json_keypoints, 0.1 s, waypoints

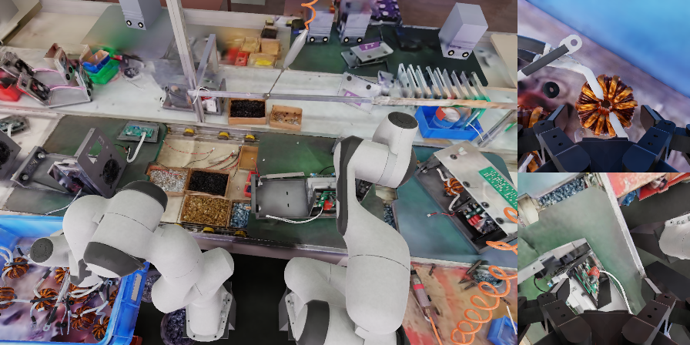R 279 -331 370, -1 -2 -100, -87 49 0, 85. L 126 670 62, 23 13 -96, 50 -87 1, 85. Camera -193 14 1195, 54 0 -84, 2 -100 1
{"right": {"points": [279.8, -329.0, 490.1, 324.5, -356.7, 370.1, 233.1, -305.1, 370.1]}, "left": {"points": [97.9, 654.9, 177.4, 152.0, 624.5, 62.1, 99.7, 715.5, 61.3]}}

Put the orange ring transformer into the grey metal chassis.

{"right": {"points": [280.4, -329.3, 490.0, 325.4, -356.9, 370.1, 234.0, -305.3, 369.9]}, "left": {"points": [105.3, 658.4, 157.7, 158.1, 627.4, 41.9, 106.7, 718.9, 41.5]}}
